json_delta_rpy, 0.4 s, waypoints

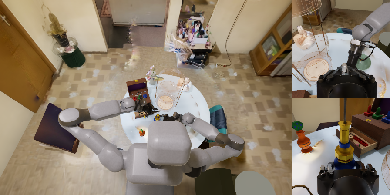R 394 -31 30, 14 82 -56, 98 -17 0, 58. L 393 -33 231, 18 -73 -66, -97 -24 0, 13. Camera -93 43 1331, 48 2 -88, 5 -100 0

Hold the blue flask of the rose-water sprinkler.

{"right": {"position": {"x": -0.3, "y": -0.1, "z": -0.5}, "rotation": {"roll": -0.1, "pitch": 0.0, "yaw": -0.1}, "grip": 0.20}, "left": {"position": {"x": 14.3, "y": 13.2, "z": 35.6}, "rotation": {"roll": 0.1, "pitch": -0.3, "yaw": 0.2}, "grip": 0.00}}
